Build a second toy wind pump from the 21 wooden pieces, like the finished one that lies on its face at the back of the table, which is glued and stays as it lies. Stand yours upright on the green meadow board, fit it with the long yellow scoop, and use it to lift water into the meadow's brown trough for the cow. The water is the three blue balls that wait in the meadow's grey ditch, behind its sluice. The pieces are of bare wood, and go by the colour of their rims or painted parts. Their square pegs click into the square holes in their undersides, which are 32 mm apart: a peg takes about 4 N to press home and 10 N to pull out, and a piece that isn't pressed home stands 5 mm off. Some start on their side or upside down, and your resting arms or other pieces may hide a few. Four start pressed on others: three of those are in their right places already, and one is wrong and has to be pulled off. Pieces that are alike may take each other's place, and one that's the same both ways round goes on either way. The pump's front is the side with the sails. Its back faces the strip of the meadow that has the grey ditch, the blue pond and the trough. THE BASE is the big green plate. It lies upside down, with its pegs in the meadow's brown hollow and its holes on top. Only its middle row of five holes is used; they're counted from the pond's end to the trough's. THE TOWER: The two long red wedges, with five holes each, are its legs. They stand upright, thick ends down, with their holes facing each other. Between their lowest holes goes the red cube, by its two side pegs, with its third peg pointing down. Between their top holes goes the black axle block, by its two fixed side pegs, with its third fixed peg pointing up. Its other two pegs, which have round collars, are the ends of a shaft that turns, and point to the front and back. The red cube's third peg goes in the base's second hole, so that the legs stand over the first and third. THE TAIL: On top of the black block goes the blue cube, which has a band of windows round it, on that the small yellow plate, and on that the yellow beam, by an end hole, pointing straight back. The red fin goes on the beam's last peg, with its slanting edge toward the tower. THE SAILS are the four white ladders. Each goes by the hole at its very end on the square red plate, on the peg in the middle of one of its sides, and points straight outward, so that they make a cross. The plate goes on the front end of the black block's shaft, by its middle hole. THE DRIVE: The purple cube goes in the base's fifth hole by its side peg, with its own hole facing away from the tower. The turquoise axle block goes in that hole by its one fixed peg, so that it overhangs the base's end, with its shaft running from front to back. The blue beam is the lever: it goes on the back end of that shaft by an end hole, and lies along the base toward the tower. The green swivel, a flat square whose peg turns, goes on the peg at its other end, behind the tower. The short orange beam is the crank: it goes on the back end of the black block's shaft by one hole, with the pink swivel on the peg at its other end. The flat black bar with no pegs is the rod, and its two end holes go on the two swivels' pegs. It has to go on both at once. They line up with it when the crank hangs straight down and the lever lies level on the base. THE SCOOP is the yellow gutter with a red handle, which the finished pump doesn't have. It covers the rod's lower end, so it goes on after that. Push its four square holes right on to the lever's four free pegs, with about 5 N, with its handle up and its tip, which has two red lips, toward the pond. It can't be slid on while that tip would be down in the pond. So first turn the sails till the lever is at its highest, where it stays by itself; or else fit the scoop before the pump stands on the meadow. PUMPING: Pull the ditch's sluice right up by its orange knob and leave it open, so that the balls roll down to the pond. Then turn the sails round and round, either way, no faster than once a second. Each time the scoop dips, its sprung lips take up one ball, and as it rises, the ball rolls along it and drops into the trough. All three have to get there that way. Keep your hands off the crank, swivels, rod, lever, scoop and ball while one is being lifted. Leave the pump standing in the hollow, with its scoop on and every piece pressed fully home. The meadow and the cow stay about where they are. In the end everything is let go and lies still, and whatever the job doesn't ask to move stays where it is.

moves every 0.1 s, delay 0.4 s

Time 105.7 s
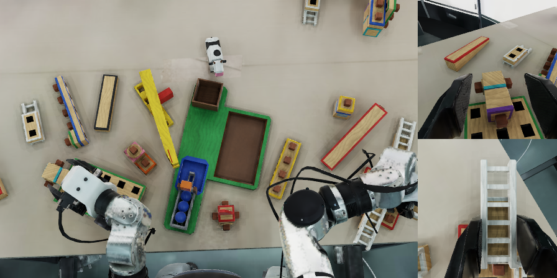C572 R603721289546584472451498413031e542686277 L433708302419524553555503583053e470715238

R494505494
R496503497
R497502500
R499502502
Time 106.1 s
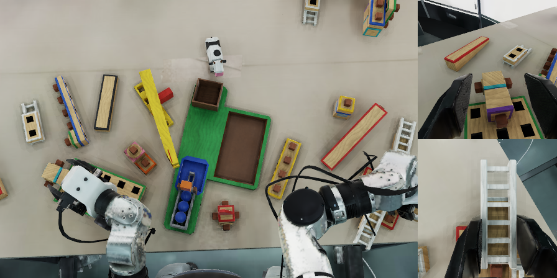C572 R603722288546585473452498413031e542685277 L433708302419524553555503583053e470715238

R501502503
R502502501
R503501499
R503502499501501500490
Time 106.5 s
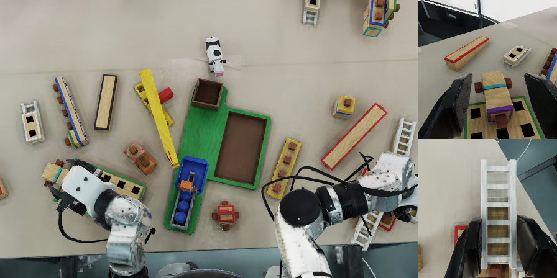C572 R602722288546585472451498413031e540686277 L433708302419524553555503583053e470715238

R503503499
R502503499
R501502498
R501502498
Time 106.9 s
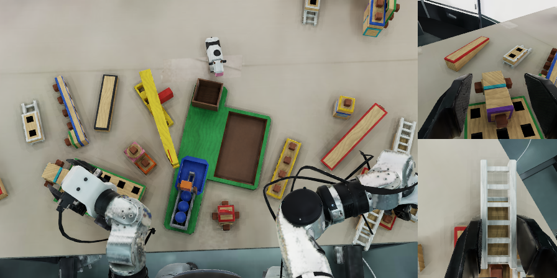C572 R602722289545585472452497413031e541686277 L433708302419524553555503583053e470715238

R501502498
R501502498
R501502498
R501501498
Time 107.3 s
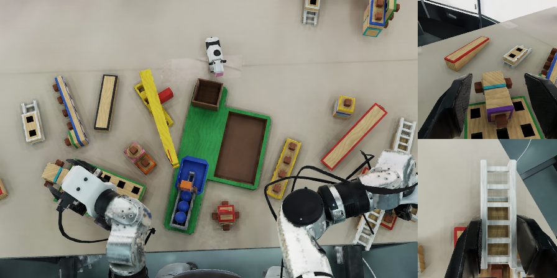C572 R603722289545585472451497413031e541686277 L433708302419524553555503583053e470715238

R501501498
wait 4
R499502500
R497503500
R497505500
R496507500
R496508500
R496508500499499502490
R496506501
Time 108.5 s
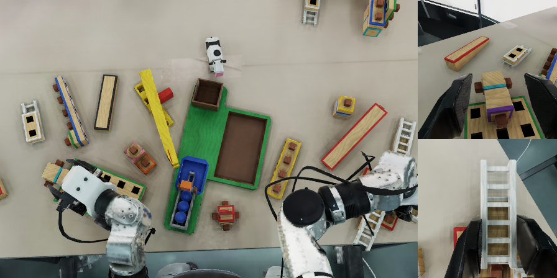C572 R603723288545585472450498413031e542686277 L433708302419524553555503583053e470715238

R496507500499498502490
R496506500
R496507500499498502490
R496506500499498502490
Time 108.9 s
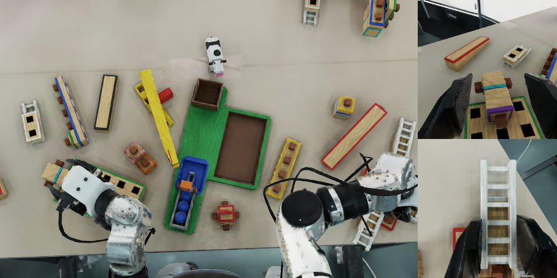C572 R603724288546584472450499414031e541686276 L433708302419524553555503583053e470715238

R496506500499498502490
R496506500
R496506500
R496507500
R496506500
R496506500
R496506500498498502490
R497503500499499501490
R498499500500500500490
R498499499
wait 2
R498500501
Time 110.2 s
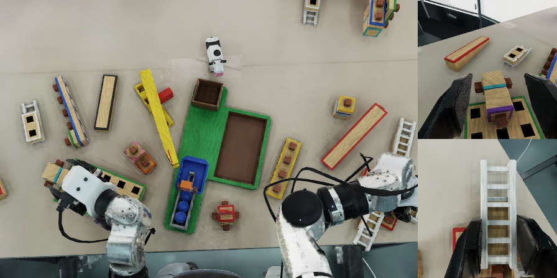C572 R603724288546585472450499413031e541686276 L433708302419524553555503583053e470715238

R498500502
R498500502
R498500502
R499500502
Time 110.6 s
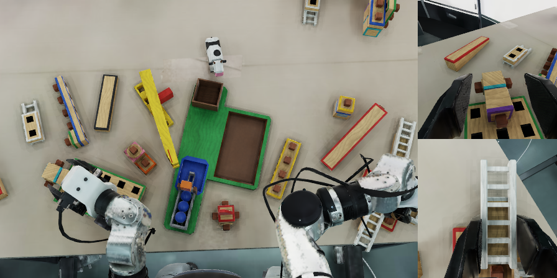C572 R603724288546585473450499414031e541687276 L433708302419524553555503583053e470715238

R499500502
R499500502
hold
hold
R500499501500500500521
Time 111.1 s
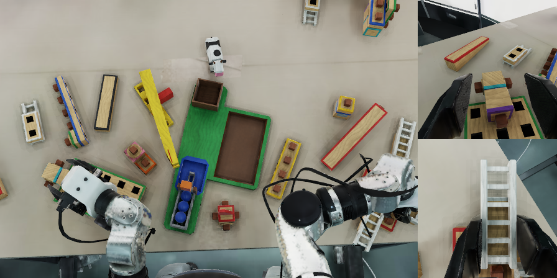C572 R603724288546584472449499414031e541687276 L433708302419524553555503583053e470715238

R500500501500500500521
R500499501500500499516
R502498500
R502498499
R501499499
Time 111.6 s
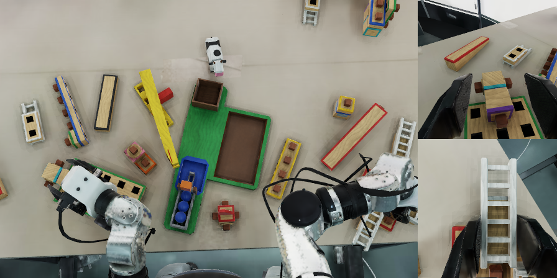C572 R602724288545585472450498413034e541687276 L433708302419524553555503583053e470715238

R501499499
hold
hold
hold
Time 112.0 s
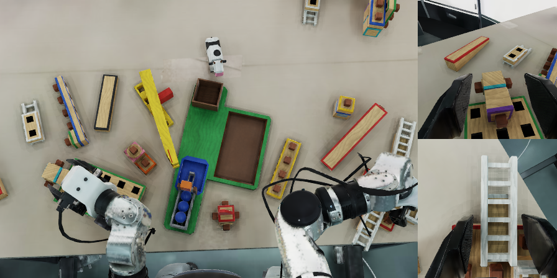C572 R602724288545585472450498413050e541687276 L433708302419524553555503583053e470715238

hold
hold
R500500500500500500505
R500500500500500500505
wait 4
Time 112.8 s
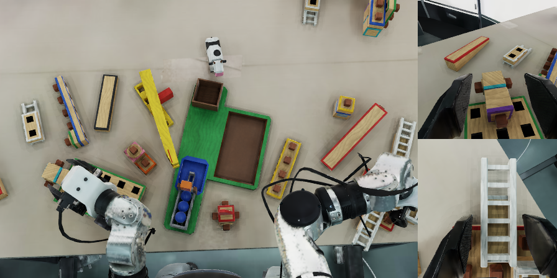C572 R602724288546584472450498413053e541687276 L433708302419524553555503583053e470715238

R499485503
R497470506501499498500
R504459507502497492500
R513456507503495486500
R520459508505492482500
R523462510506491480500
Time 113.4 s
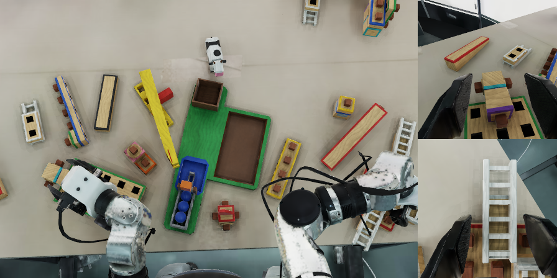C572 R602721289546584473450499413054e540686277 L433708302419524553555503583053e470715238

R525465510506491479500
R525466510506491480500
R525466509506490480500
R525467508506491479500
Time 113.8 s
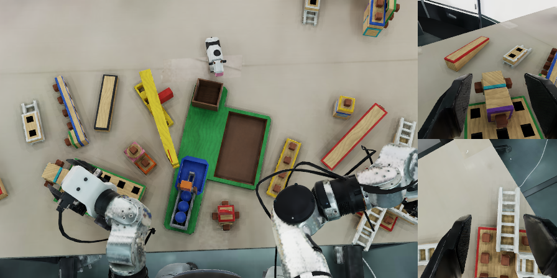C572 R606706291561576480457512411054e539683278 L433708302419524553555503583053e470715238

R524468509506491479500
R524468511507490480500
R522468512507489480500
R519469512507489480500
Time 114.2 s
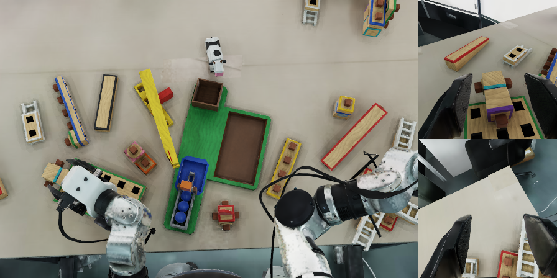C572 R614695294580560493472527408054e541686277 L433708302419524553555503583053e470715238

R515471513506488481500
R512472514506487481500
R505477516504485483500
R499480517503484484500
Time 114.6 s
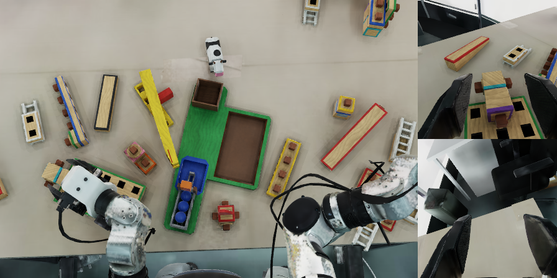C572 R621685297592538507491537408054e545690274 L433708302419524553555503583053e470715238

R491483518501483485500
R487486519500483486500
R481490520499482487500
R478493521498481488500
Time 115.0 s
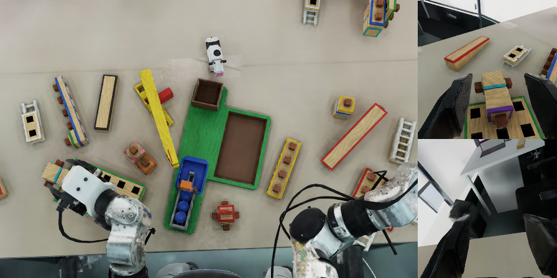C572 R623678301596519522512541410054e549694271 L433708302419524553555503583053e470715238

R476494520498481488500
R475494520498481489500
R474496520497481490500
R474496519496481490500
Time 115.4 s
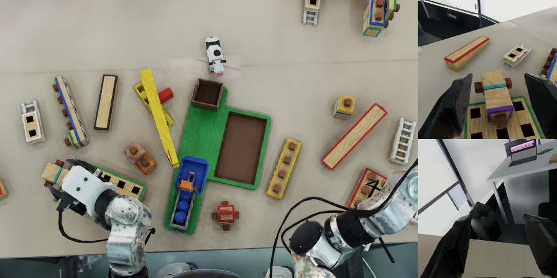C572 R617675308589502545542534416054e550699265 L433708302419524553555503583053e470715238

R474498519496481490500
R475498518496481490500
R474498517496481490500
R474499516496482490500
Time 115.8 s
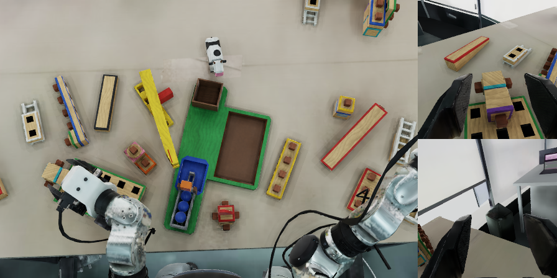C572 R608674315577493563563524426054e550703260 L433708302419524553555503583053e470715238

R474503514495482491500
R474505513495481492500
R473509510494481493500
R472513507493481494500
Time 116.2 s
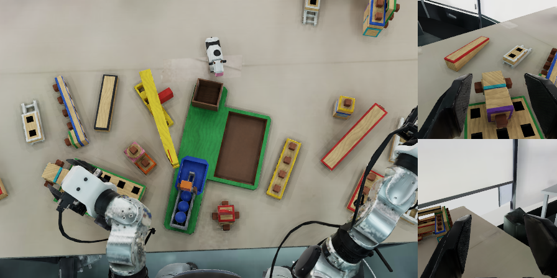C572 R598674322558489581582510443054e553705256 L433708302419524553555503583053e470715238

R471517503493482496500
R471519500493482497500
R483511497496489498500
R485511495496490499500
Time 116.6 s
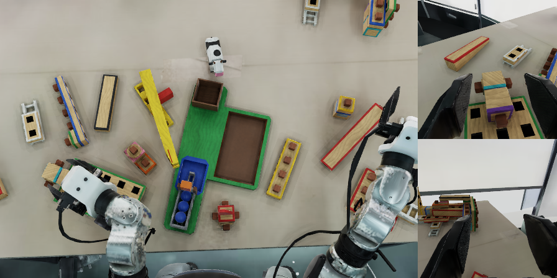C572 R585677327531491595595494468054e556706252 L433708302419524553555503583053e470715238

R482516493494489500500
R485515493494490500500
R483516493494490500500
R481518491494489500500
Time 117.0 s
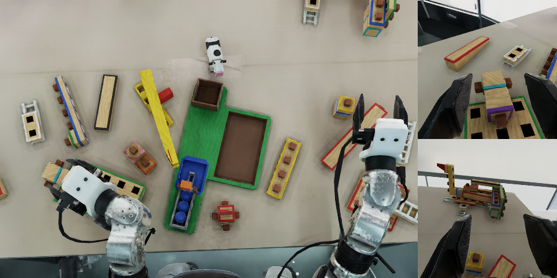C572 R573685328509500600599488491054e558707248 L433708302419524553555503583053e470715238

R484517491494490500500
R482515492495489500500
R479515491494488500500
R484513492495490500500
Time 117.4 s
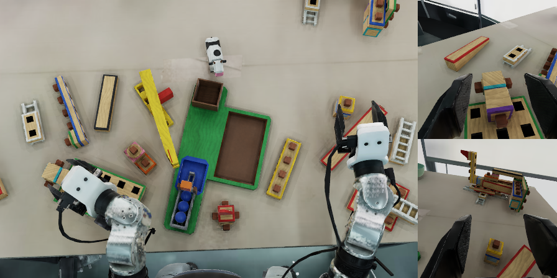C572 R565692326494510599599487508054e559707245 L433708302419524553555503583053e470715238

R482511492495489500500
R477510491495486499500
R485507492497490500500
R485503490498489500500
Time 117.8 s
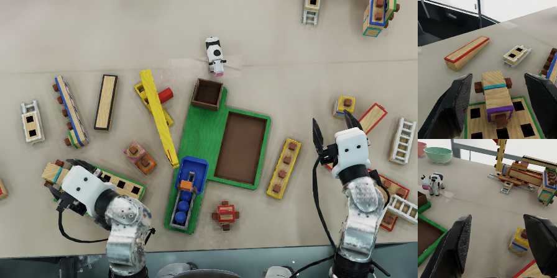C572 R555699323477519595596487526054e560708242 L433708302419524553555503583053e470715238

R481500488498485500500
R476498484498481499500
R476496482498481498500
R476495480498481498500
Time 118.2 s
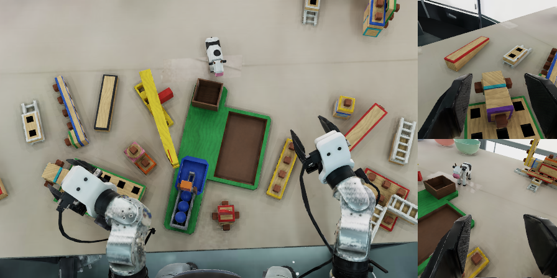C572 R546703320461525589589488543054e561707241 L433708302419524553555503583053e470715238

R477496479498481498500
R479497478497481499500
R480496477497480499500
R483495476497480498500
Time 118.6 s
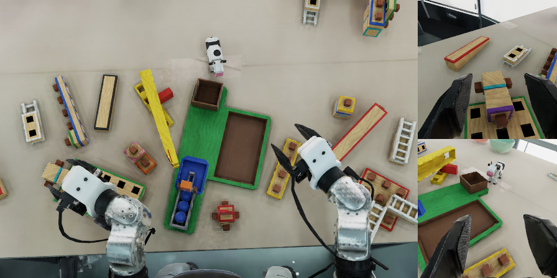C572 R536704314441530575575488565054e564705241 L433708302419525553555503583053e470715238

R485496475497481498500
R486496475497481498500
R487496474497481498500
R490496473497481498500
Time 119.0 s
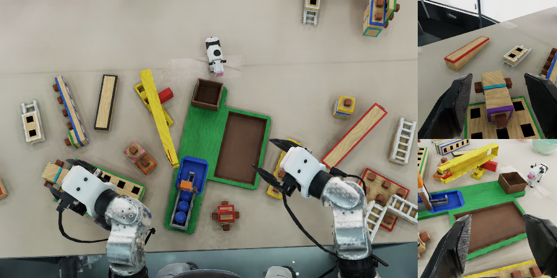C572 R527705305424537554554490583054e567703242 L433708302419525553555503583053e470715238

R493497473496482498500
R498495484498489499500
R498496487499492499500
R498496488499492499500
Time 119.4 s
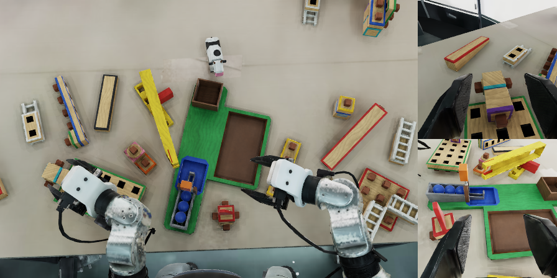C572 R521706295415543529529494595054e570701243 L433708302419525553555503583053e470715238

R499496488499492499500
R499497492500494500500e508492500
R500499495500497501500e507493499
R499498498501498501500
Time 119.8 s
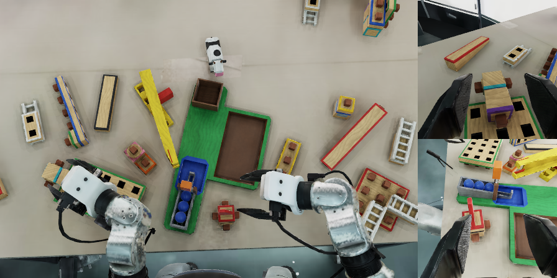C572 R518707287413548510511499599054e572699244 L433708302419525553555503583053e470715238

R499498501501500502500
R501498502501500501500
R501498502501500501500
R501498503
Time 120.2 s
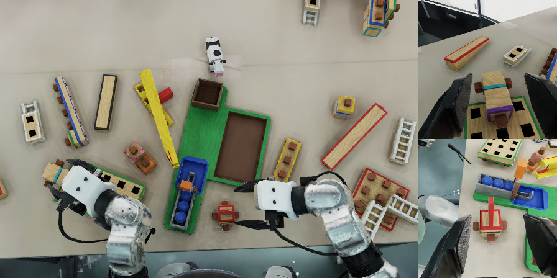C572 R517708282413550499500502600054e573697245 L433708302419525553555503583053e470715238

R503497505
R504495507503503501500e504495500
R505495508503503501500e504495500
R505494507502503502500
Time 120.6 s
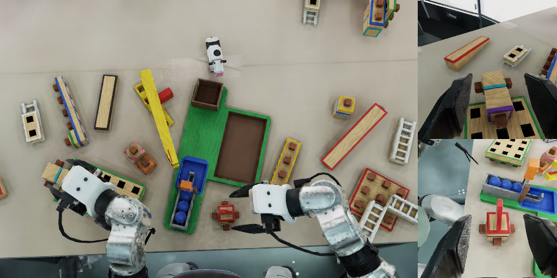C572 R515710280413550494495503600054e573697245 L433708302419525553555503583053e470715238

R504492508502504502500
R504492508502504502500
R504494506502503501500
R502496504
